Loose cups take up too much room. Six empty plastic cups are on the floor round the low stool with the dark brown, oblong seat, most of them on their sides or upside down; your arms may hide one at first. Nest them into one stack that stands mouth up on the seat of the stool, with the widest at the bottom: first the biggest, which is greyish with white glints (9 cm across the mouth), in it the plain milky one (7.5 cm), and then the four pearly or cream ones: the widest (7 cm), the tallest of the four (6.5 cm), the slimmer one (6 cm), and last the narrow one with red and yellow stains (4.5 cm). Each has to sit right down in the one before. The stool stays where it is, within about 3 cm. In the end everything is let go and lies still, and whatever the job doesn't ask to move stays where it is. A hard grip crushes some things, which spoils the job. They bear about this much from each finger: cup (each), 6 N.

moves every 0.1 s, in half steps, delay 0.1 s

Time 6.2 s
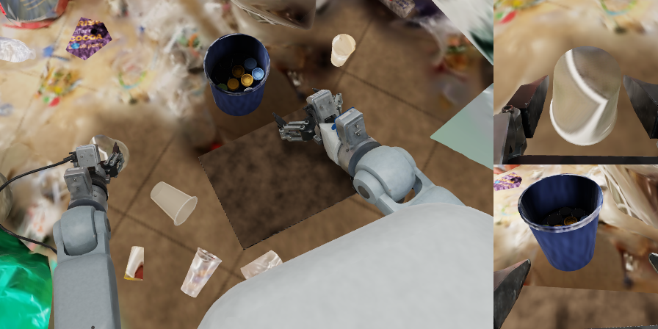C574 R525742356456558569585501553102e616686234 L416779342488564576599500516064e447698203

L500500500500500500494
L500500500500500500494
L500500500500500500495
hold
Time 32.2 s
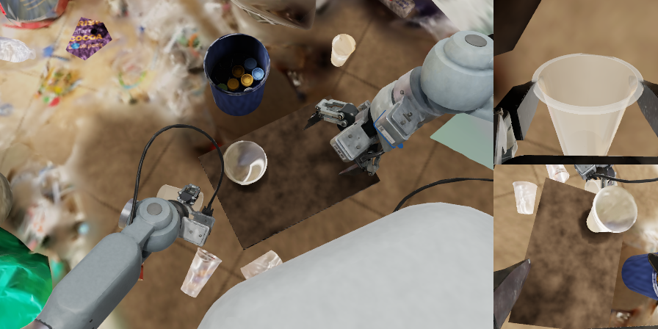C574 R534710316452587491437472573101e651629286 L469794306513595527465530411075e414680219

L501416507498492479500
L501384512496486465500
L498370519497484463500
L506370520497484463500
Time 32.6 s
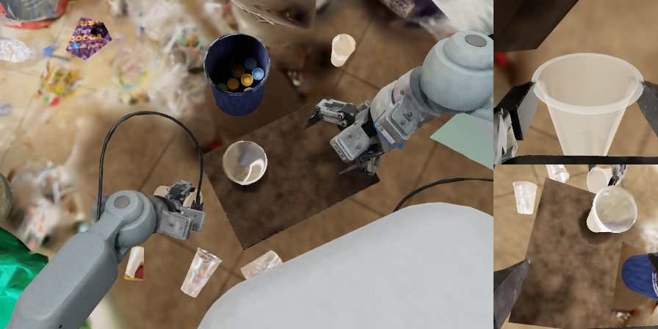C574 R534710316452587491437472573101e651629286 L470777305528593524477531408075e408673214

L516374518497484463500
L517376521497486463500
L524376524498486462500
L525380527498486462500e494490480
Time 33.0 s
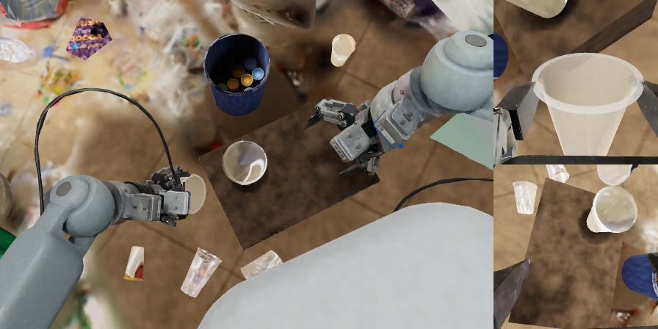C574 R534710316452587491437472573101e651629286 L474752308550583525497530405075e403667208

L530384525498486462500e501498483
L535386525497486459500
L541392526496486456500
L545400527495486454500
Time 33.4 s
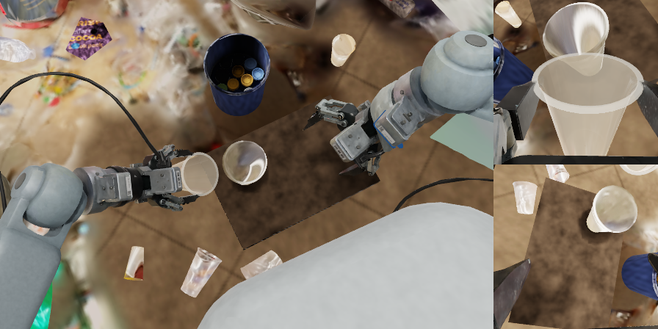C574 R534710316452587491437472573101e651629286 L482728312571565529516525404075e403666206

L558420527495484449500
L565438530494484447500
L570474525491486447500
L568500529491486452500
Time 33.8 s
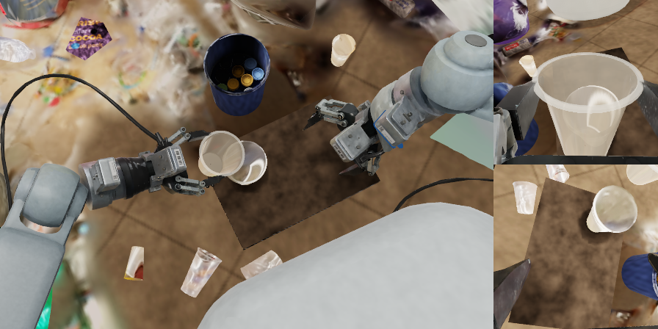C574 R534710316452587491437472573101e651629286 L495711318587536535533511406074e407672205

L548516520494488466500
L531518510496492480500e539536496
L511510505498496490500
L503502503
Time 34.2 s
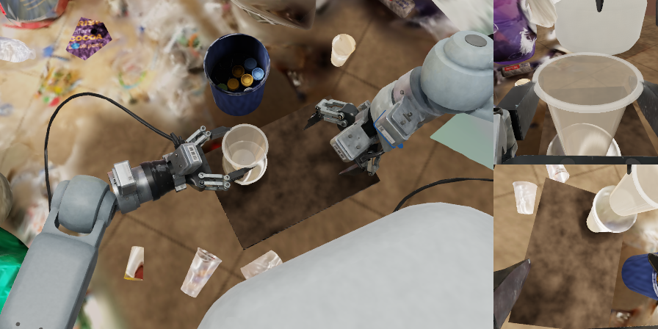C574 R534710316452587491437472573101e651629286 L505713321590518539540500408074e416681205

L496498505
L498498504
L498498504
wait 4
L500510500
L500520500
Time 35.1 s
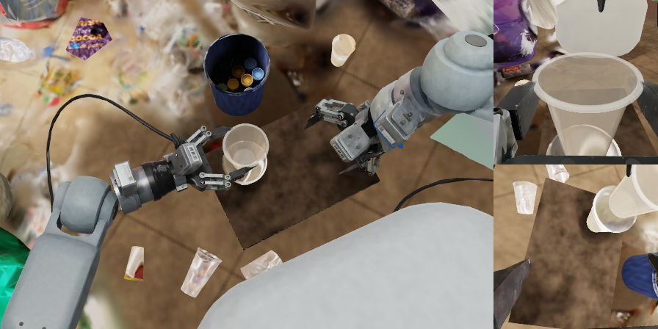C574 R534710316452587491437472573101e651629286 L505713322590517540541500409074e417682205

L498546499502500501500
L500564496
L501576494
L500574496
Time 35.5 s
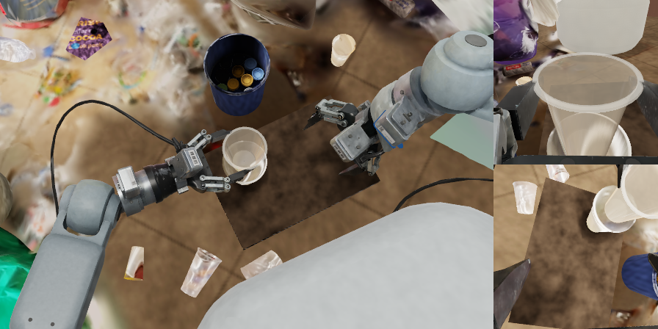C574 R534710316452587491437472573101e651629286 L504721322590516540541502409074e419684206

L500570496
L500566496
L502548496
L501532498
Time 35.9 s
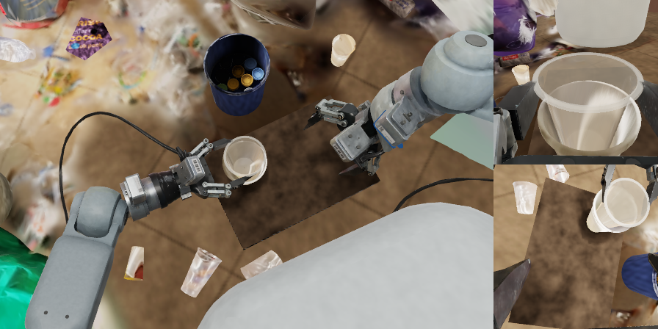C574 R534710316452587491437472573101e651629286 L504733322590516541541501409074e423687208

L501514498
L501506498
L502504496
L502504496
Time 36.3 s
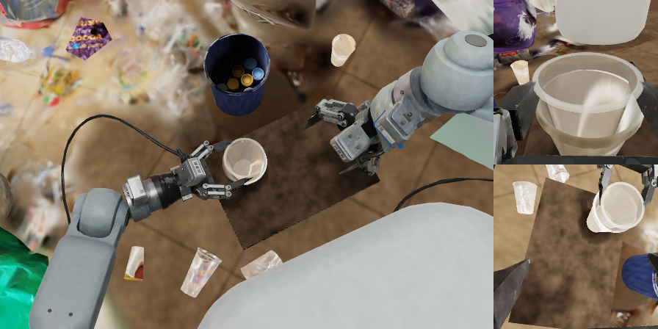C574 R534710316452587491437472573101e651629286 L504736322590516541541501409074e424688209

L502504496
L502504496
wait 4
L500500500500500500519
L500500500500500500519
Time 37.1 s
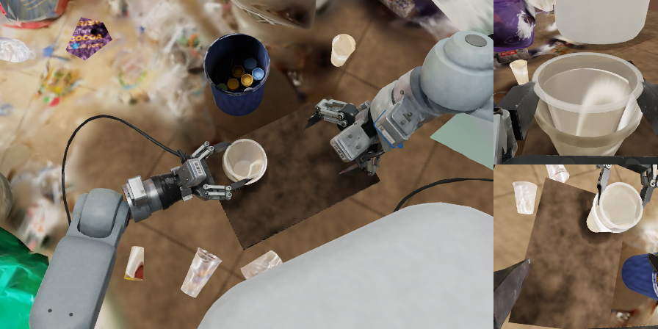C574 R534710316452587491437472573101e651629286 L504736322590516540541501409077e424688209

L500500500500500500514
hold
hold
hold
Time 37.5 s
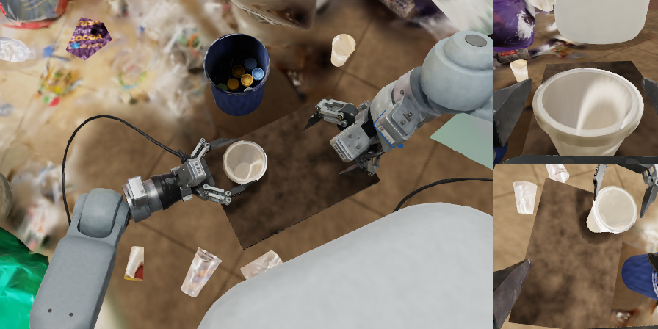C574 R534710316452587491437472573101e651629286 L504736322590516540541501409093e423687208

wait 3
L489484495
L478468490
L465470451492494512500
L461482412482486525500
L477502388479488528500
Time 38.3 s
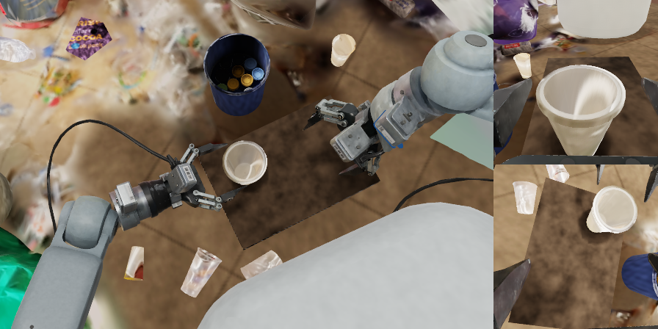C574 R534710316452587491437472573101e651629286 L498734315587525543545499411093e418681201

L497512386479494526500
L507536393476494524500
L510550401477494522500
L521564406477494520500
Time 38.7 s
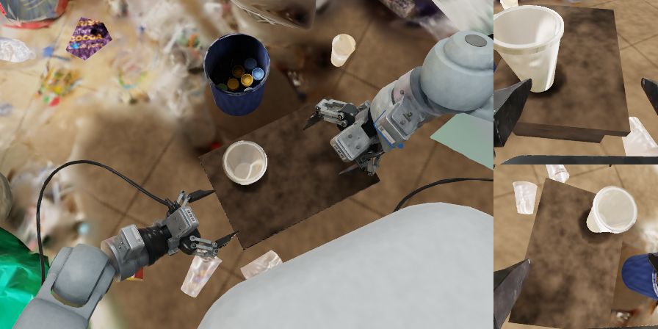C574 R534710316452587491437472573101e651629286 L494741294576549542552494415093e410667184

L524574410476492520500
L529578414476490520500e521504468
L526582420475490521500e529516471
L530576430476492518500
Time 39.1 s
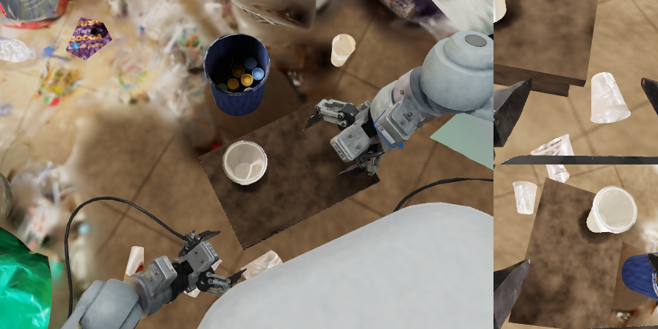C574 R534710316452587491437472573101e651629286 L497758276563568537559488420093e412665177

L527574442476492518500
L518556462483492512500
L513534477490496507500
L502518490496498505500
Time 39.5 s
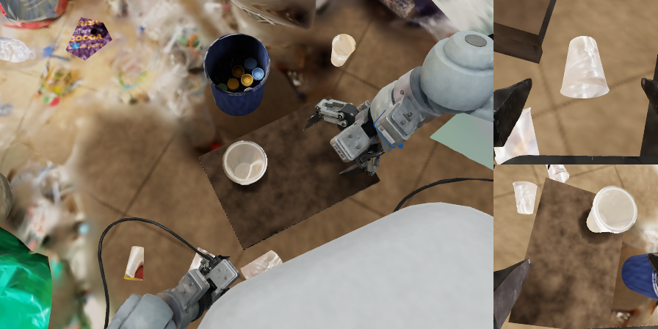C574 R534710316452587491437472573101e651629286 L502771266554579530565484425093e417670175

L503504497
hold
hold
hold
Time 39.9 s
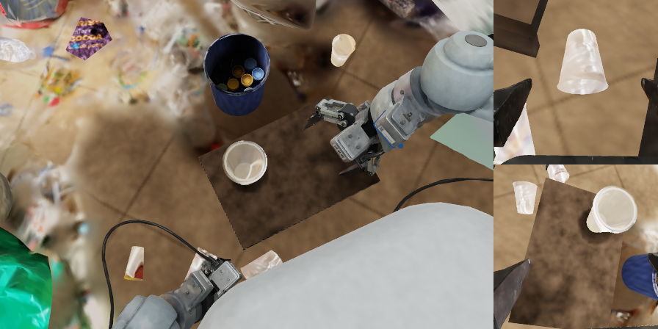C574 R534710316452587491437472573101e651629286 L502772265553580529565484426093e418671175

hold
L502510501499500502492
L504520500500500500492
L509540500500500500494
L510558502
L513562501
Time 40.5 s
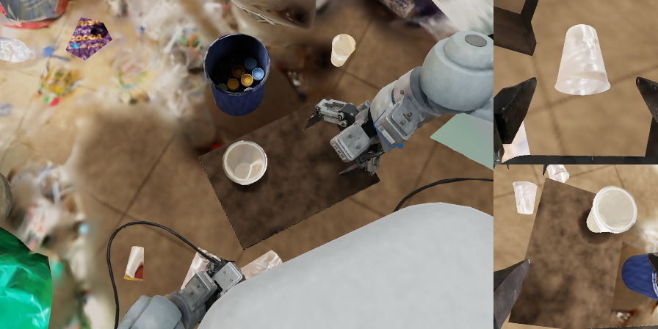C574 R534710316452587491437472573101e651629286 L504778265552580529565485426086e421674176

L509564500
L509560500
L509556500
L504540500
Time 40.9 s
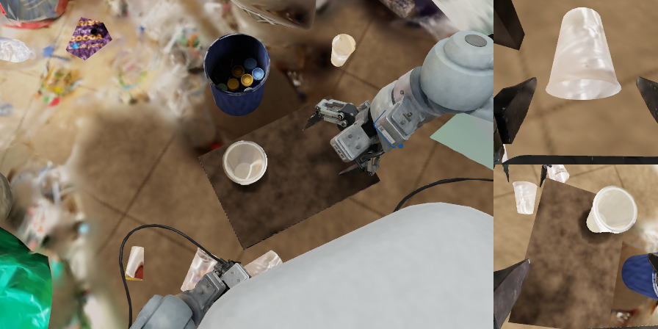C574 R534710316452587491437472573101e651629286 L507789265552580529565484426086e426680178

L500526500
L499512502
L499504502
hold
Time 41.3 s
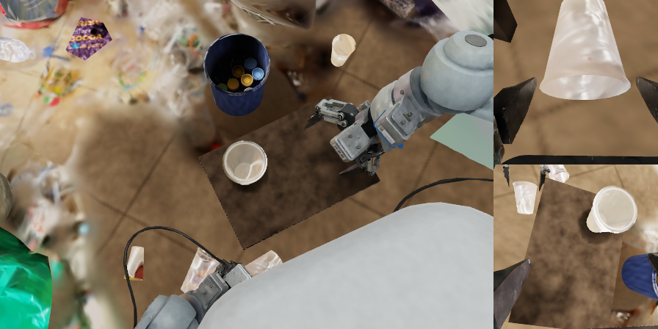C574 R534710316452587491437472573101e651629286 L507794265552580529565484426086e428682180

hold
L499500502500500500495
L499500502500500500495
L499500502500500500494
L500500500500500500494
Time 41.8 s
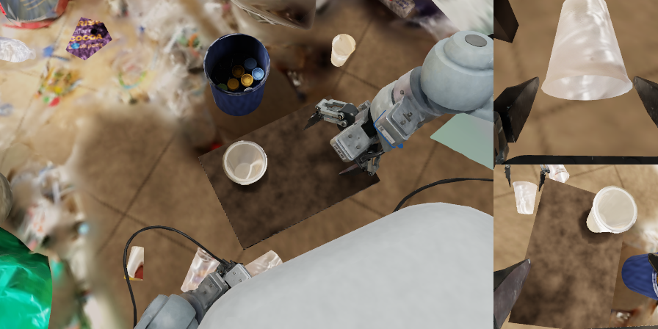C574 R534710316452587491437472573101e651629286 L507794265552580529565485426080e428682180

L502500501500500500494
L502500501500500500494
L500500500500500500494
hold
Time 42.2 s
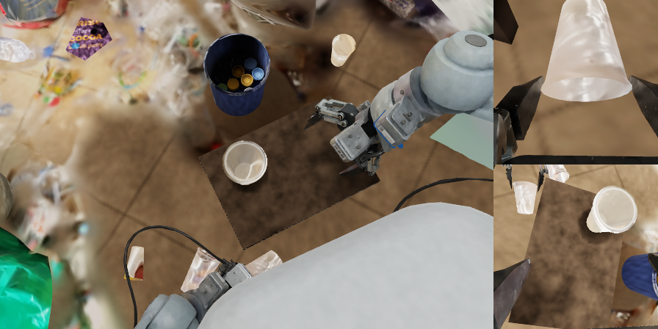C574 R534710316452587491437472573101e651629286 L508794265552580529565484426074e428682180

hold
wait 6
L500500500500500500506
L500500500500500500506
hold
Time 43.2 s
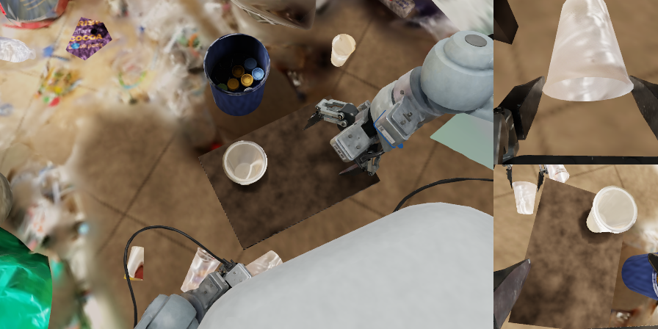C574 R534710316452587491437472573101e651629286 L508794265552580529565484426074e428682180

hold
hold
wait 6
L500500500500500500495
L500500500500500500495
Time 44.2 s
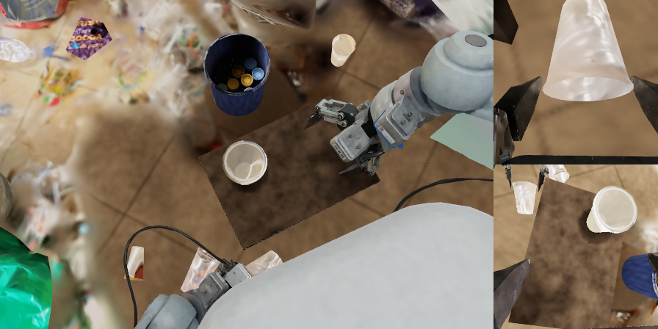C574 R534710316452587491437472573101e651629286 L508794265552580529565484426077e428682180

L500500500500500500494
hold
hold
hold
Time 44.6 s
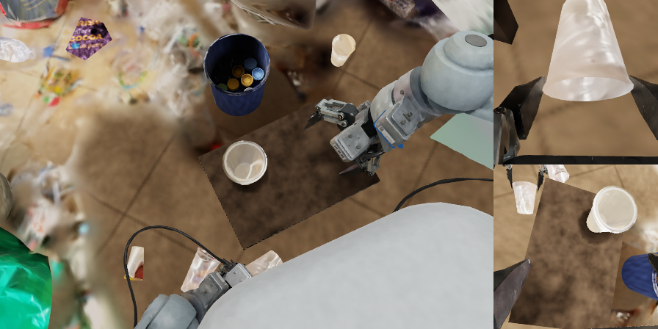C574 R534710316452587491437472573101e651629286 L508794265552580529565484426072e427681180

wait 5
L496480498502504501500
L495460497504510502500
L489426495514532504500
L484402492523550506500
L477394498526556510500
